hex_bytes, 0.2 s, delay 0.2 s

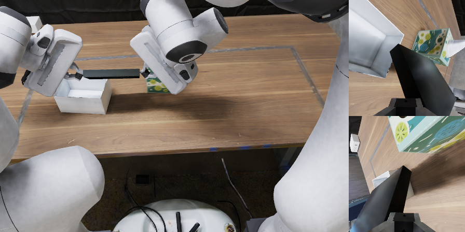R -91 576 653, -71 70 13, 62 70 -35, 0. L -286 565 637, 74 67 12, 60 -73 33, 0. Camera 745, -1 76 64, 100 1 0

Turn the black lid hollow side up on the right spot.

8568A17587BA7A18C1FFF79786F8C48257D6707FFF
